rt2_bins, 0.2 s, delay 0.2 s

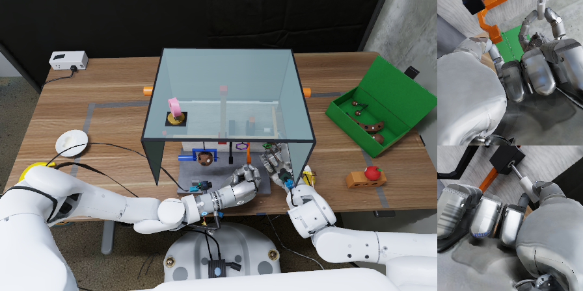R 470 -156 195, 83 47 31, -32 -6 95, 11, tips -57 -154 226, -56 -172 226, -28 -145 132, -7 -147 129, 13 -153 122. L 413 -89 90, 96 -28 -2, -25 -91 34, 0, tips -58 164 211, -61 171 214, -33 152 123, -12 153 120, 8 160 113. Camera 33 31 868, 51 -3 -86, -7 -100 0

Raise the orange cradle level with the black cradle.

0 129 133 128 128 128 128 255 128 128 128 128 128 128 128 128 128 128 128 128 128 128 128 128 128 128 128 129 128 255 128 128 128 128 128 128 128 128 128 128 128 128 128 128 128
